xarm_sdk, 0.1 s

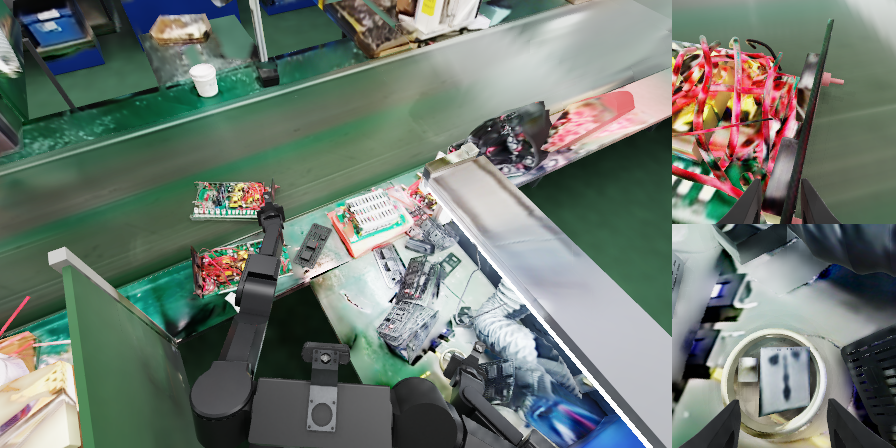R 188 -415 90, 53 -26 -81, -45 -89 -1, 47. L 761 267 64, 84 27 -47, 30 -95 0, 21. Camera -86 -9 1227, 56 0 -83, 5 -100 3
right.set_servo_cartesian([187.6, -414.7, 90.5, -179.4, -35.8, -27.3])
right.set_gripper_position(399)
left.set_servo_cartesian([761.3, 267.0, 63.8, -179.8, -62.2, 17.5])
left.set_gripper_position(179)

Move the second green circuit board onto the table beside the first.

right.set_servo_cartesian([187.6, -414.8, 90.5, -179.4, -35.9, -27.3])
right.set_gripper_position(402)
left.set_servo_cartesian([761.1, 267.8, 63.8, -179.6, -62.2, 17.4])
left.set_gripper_position(0)
